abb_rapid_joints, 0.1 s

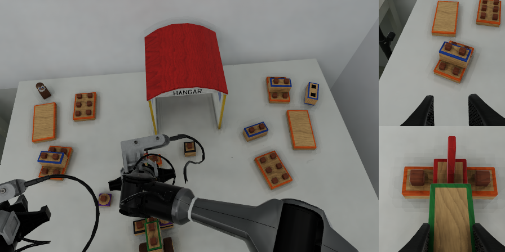R joints 62 125 -101 -32 57 72, 307 117 86, 51 6 -86, 11 -99 -1, 31. L joints 15 37 -28 -8 32 8, 220 343 218, 76 19 -62, 24 -97 0, 27. Camera 31 36 772, 50 -6 -86, -11 -99 0
T_ROB_R: MoveAbsJ [62.2,125.3,-101.2,-31.7,56.6,71.8], vmax, fine, tool0;
T_ROB_R: g_MoveTo 31.3;
T_ROB_L: MoveAbsJ [15.2,36.6,-27.6,-7.6,31.7,8.1], vmax, fine, tool0;
T_ROB_L: g_MoveTo 27.0;

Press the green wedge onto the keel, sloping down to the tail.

T_ROB_R: MoveAbsJ [62.3,126.7,-99.5,-32.0,54.7,73.1], vmax, fine, tool0;
T_ROB_R: g_MoveTo 0.0;
T_ROB_L: g_MoveTo 28.3;
